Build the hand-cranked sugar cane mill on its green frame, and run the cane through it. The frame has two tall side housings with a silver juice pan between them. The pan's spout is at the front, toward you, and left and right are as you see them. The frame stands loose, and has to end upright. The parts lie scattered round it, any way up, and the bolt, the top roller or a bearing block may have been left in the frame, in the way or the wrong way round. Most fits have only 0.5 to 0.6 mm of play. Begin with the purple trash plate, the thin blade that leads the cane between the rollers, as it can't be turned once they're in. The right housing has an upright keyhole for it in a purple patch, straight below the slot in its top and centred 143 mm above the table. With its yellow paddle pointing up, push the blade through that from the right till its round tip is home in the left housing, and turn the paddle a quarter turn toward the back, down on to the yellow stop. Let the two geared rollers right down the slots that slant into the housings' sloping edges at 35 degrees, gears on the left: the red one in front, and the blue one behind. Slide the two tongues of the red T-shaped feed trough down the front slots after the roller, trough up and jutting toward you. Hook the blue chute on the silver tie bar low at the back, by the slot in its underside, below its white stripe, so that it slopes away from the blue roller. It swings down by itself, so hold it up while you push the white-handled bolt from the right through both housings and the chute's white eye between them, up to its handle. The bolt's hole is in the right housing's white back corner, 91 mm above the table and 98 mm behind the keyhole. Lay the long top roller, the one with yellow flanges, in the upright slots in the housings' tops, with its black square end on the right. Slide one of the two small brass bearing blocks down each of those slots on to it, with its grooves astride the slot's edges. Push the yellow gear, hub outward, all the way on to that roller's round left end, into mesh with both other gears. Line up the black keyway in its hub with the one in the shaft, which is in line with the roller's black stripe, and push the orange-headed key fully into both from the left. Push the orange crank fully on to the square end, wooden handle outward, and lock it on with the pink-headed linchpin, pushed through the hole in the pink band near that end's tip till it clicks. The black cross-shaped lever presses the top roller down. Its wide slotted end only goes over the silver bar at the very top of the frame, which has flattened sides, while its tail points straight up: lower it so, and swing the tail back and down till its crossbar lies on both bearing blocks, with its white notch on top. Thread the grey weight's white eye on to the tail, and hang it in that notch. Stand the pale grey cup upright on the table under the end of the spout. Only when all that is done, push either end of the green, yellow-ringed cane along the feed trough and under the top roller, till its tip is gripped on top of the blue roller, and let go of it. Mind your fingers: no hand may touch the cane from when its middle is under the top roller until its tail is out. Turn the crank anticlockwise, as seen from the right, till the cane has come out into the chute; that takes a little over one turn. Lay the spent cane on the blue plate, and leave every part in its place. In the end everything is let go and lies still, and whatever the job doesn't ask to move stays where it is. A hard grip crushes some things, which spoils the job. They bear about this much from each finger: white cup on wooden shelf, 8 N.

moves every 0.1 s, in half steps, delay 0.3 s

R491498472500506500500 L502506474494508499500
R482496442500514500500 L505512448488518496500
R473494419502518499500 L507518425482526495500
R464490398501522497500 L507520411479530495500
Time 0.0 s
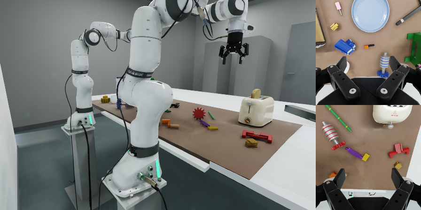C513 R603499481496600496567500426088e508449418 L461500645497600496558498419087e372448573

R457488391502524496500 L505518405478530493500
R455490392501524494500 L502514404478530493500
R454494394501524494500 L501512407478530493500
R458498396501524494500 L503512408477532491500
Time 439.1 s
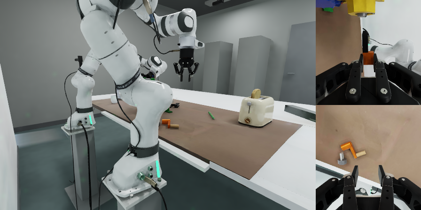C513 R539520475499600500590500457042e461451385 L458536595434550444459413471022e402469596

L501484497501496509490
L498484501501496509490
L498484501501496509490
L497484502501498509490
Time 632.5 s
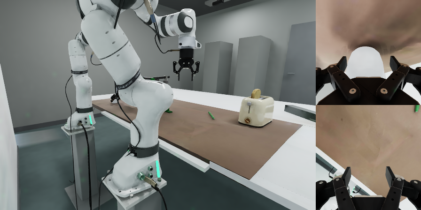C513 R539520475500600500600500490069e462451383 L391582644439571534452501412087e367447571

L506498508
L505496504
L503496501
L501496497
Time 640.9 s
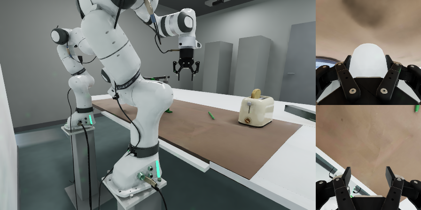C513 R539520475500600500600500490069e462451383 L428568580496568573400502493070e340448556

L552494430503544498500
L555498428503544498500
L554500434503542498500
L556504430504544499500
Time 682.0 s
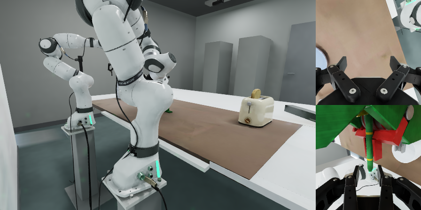C513 R472539529445558559528580448039e461450395 L413520604500600501403500475087e300469569

R540510456468534527500
R547510463469534529500
R553510468469534529507
R558510472469536529507
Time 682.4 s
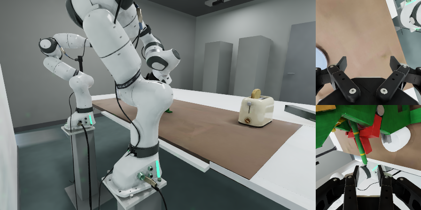C513 R477537522447560559510574434039e456452389 L413520604500600501403500475087e300469569

R561510475468536527507
R563510479468536527500
R565508482468536527500
R567506488469536526500
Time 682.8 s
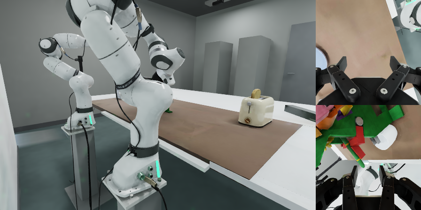C513 R485538518448563558487562422045e455452389 L413520604500600501403500475087e300469569

R571504495469536526500
R574504502469536526500
R578506507469536526500
R581508512469536529500
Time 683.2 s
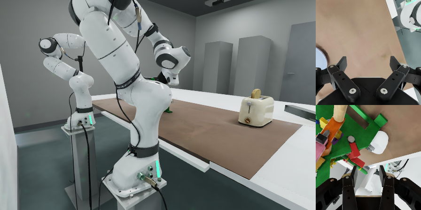C513 R493539515451566558467547418046e455452390 L413520604500600501403500475087e300469569

R586510519469538529500
R591510523469538529500
R590512528472534526500
R582514531477530523500
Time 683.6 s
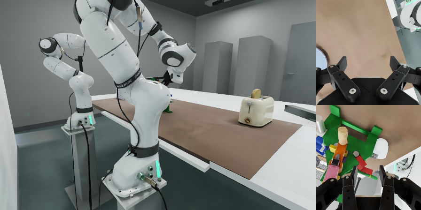C513 R504538513456570556443527422046e456451395 L413520604500600501403500475087e300469569

R570514532481524518500
R549516529487516513500
R529524531491510508500
R515530533493506505500
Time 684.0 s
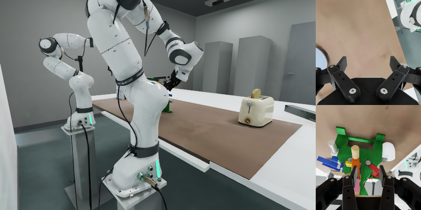C513 R516538515458573554427509432046e462449401 L413520604500600501403500475087e300469569

R509534530495504503500
R506532530
R508530529
R508528529498502504500
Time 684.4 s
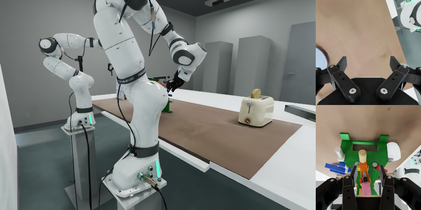C513 R520540517459574553423503436046e467447405 L413520604500600501403500475087e300469569

R508526529
R506526530
R506520527
R507516524
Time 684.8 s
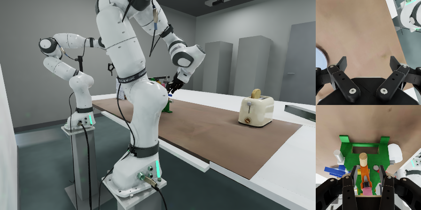C513 R519542518459575552423502437046e469447406 L413520604500600501403500475087e300469569

R508514522
R508512519
R507512517
R506510515
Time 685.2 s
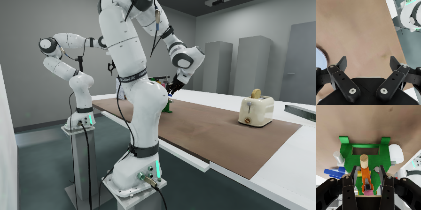C513 R519544520458575552422500437046e471446407 L413520604500600501403500475087e300469569

R505506514
R504502509
R502498506
hold
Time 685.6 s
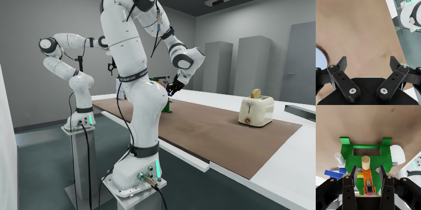C513 R520545521458575551422500437046e473446409 L413520604500600501403500475087e300469569

hold
R498498497
R497498495
R497500495
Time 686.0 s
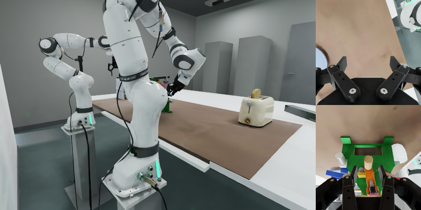C513 R521546523458574552422499438046e475446410 L413520604500600501403500475087e300469569

R498500494
R498500494
R498500494
R498500494
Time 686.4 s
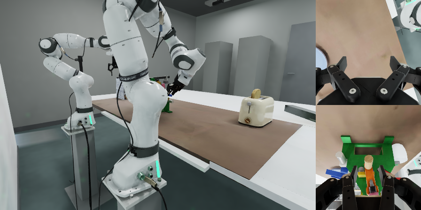C513 R521546523457574553422500437046e475446410 L413520604500600501403500475087e300469569

R498500494
R498500494
R498500494
R499500496
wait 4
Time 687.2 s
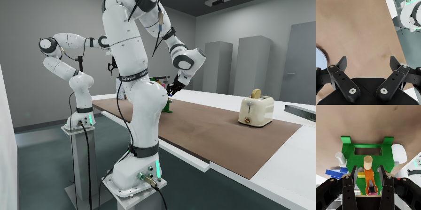C513 R520546522458574552422500437046e474446409 L413520604500600501403500475087e300469569

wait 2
R494514512498502501500
R489526522
R487528523
R485534527498502501500
R488534528
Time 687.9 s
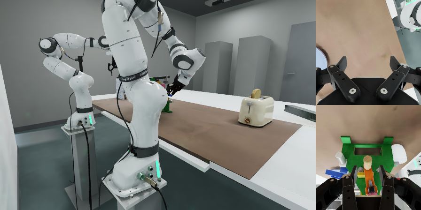C513 R520546522458574553422501438046e474446409 L413520604500600501403500475087e300469569

R489534530
R491528526
R493526525
R493522525
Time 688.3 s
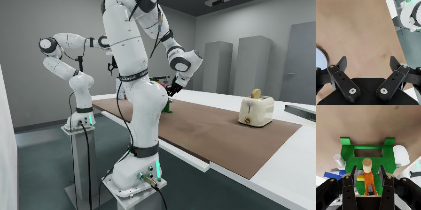C513 R518549524460575553421501439046e474446410 L413520604500600501403500475087e300469569

R491522526
R489522527
R489522527
R493518525
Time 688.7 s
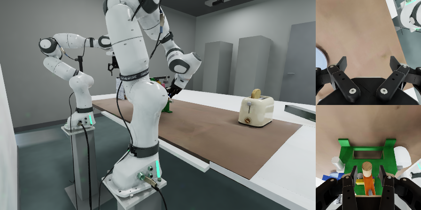C513 R517552525460575553421500439046e476446411 L413520604500600501403500475087e300469569

R496514522
R499510520
R499506520
R499506520
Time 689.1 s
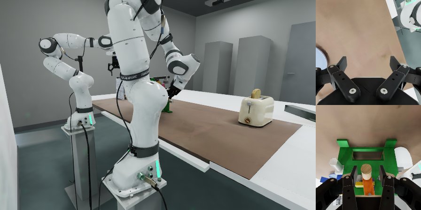C513 R516553527460575553421500439046e477446412 L413520604500600501403500475087e300469569

R499506520
R498504518
R499504516
R501502512
R501500504
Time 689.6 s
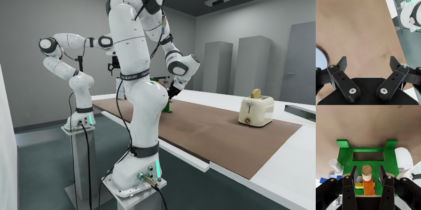C513 R516554527460575553421500439046e478446413 L413520604500600501403500475087e300469569

hold
R501498497
R501496494
R501498494
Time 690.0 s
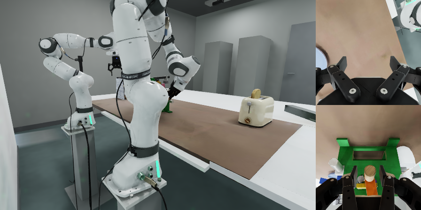C513 R516555530458574553421499438046e482446414 L413520604500600501403500475087e300469569

R501498494
R501498494
R501498494
R501498494
R501498494
R501498494
R501498494
R499498496
R498500494
R498502494
R498504494
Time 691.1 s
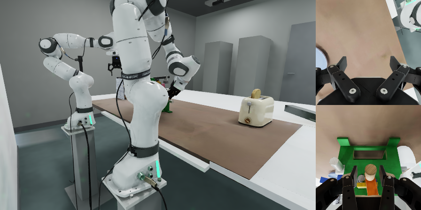C513 R516555530458574553421500438046e482446414 L413520604500600501403500475087e300469569

R498504494
hold
hold
R500498500500500500460
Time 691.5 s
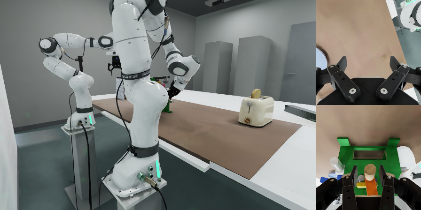C513 R516555529459574553421500438046e481446414 L413520604500600501403500475087e300469569

R500498500500500500460
R500498500500500500460
R500498500500500500471
R500500500500500500480
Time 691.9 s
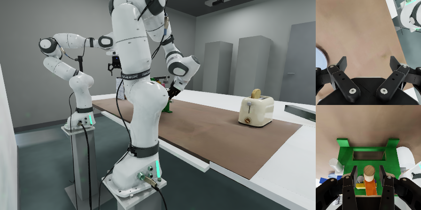C513 R516555529459574553421500438045e481446414 L413520604500600501403500475087e300469569

R500500500500500500480
R500500500500500500480
hold
hold
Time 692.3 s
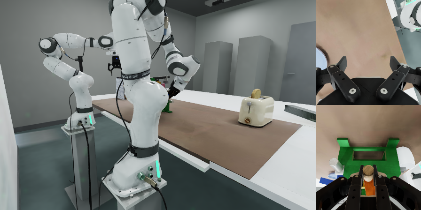C513 R516555529459574553421500438020e481446414 L413520604500600500403500475087e300469569

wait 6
R511496509
R522494519
R533488526
R543482534
R550476541
R557468548
R558458550
R557448548
R553442546
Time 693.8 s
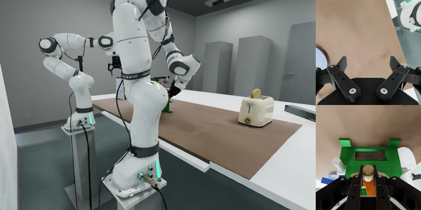C513 R518554530459576551422500438020e482446414 L413520604500600500403500475087e300469569

R549436544505502504490
R543432538505502504490
R534432532
R523434523
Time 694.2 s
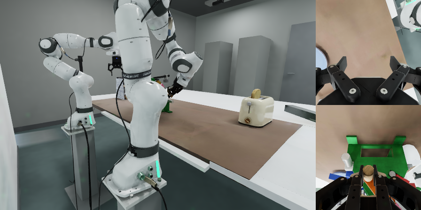C513 R521551533460576551422500438020e484446416 L413520604500600500403500475087e300469569

R516436516
R507438510
R503436505
R497436499
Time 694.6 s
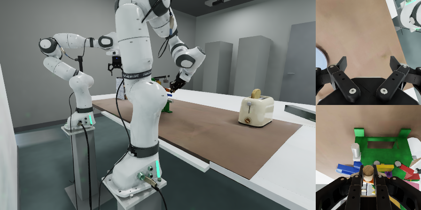C513 R526542536460575553421501438020e485446415 L413520604500600500403500475087e300469569

R492436496
R486440490
R482444488
R477448484
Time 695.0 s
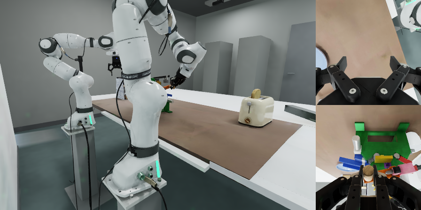C513 R525535536459574553421501438020e482446414 L413520604500600500403500475087e300469569

R475454481
R470458477
R466462475
R464468472
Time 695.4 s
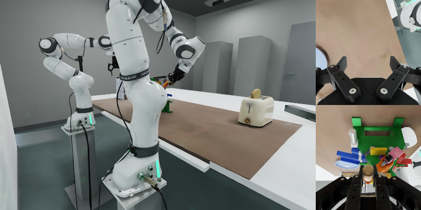C513 R523529534459574553421500438020e477446411 L413520604500600500403500475087e300469569

R460472469
R459478468
R456484467
R455490466
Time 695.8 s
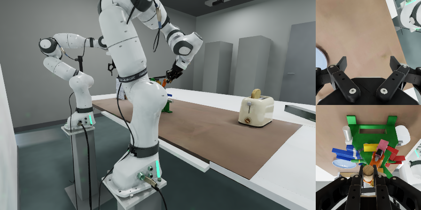C513 R518524531459575551422500438020e470447408 L413520604500600500403500475087e300469569

R453496464
R453502464
R453508464
R455516466e466514461
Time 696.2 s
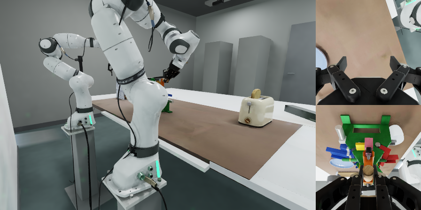C513 R513524527460576552421501438020e463448404 L413520604500600500403500475087e300469569

R456522467e470514460
R460528469
R464532472
R469536475
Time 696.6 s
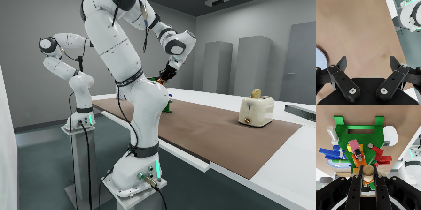C513 R508525523460576552421501438020e458450400 L413520604500600500403500475087e300469569

R470542477
R474548479
R475554481
R480560485
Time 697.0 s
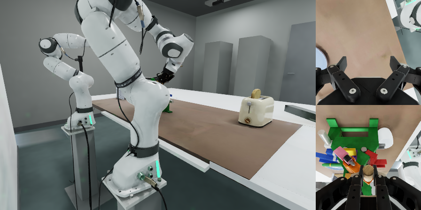C513 R504530519460575552421500439020e455451397 L413520604500600500403500475087e300469569

R485564489
R490566492
R496568498
R501568502
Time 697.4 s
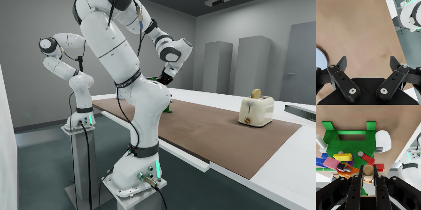C513 R502535518459574553421500439020e455452395 L413520604500600500403500475087e300469569

R507572507
R513574513
R520576518
R527572522
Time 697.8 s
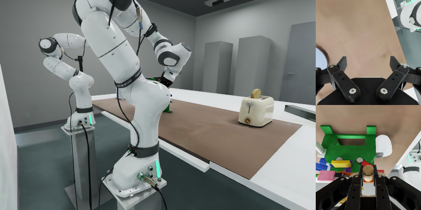C513 R501541517461574554421502439020e455451396 L413520604500600500403500475087e300469569

R534568528
R539562532
R545556537
R548550542
